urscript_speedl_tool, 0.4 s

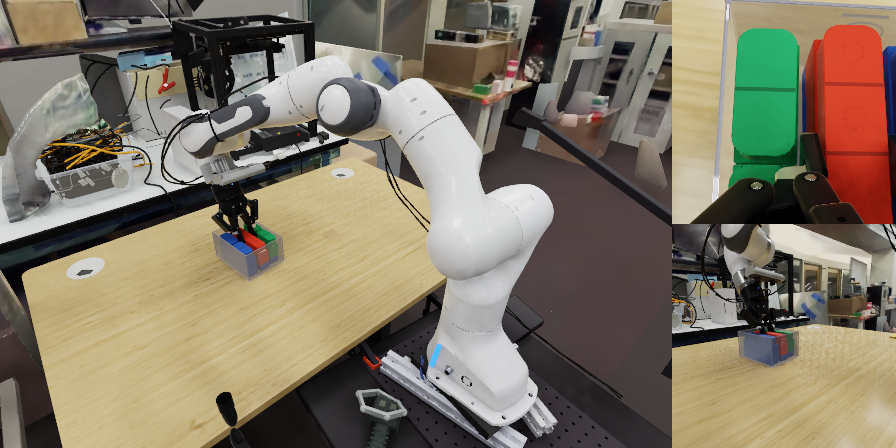R -244 615 874, 36 85 -39, -67 -6 -74, 33. Camera 693, 0 55 84, 100 0 0

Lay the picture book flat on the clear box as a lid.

speedl(in_tool([0.097, -0.021, -0.094, 0.00, 0.00, 0.00]), a=5)
rq_move(158)
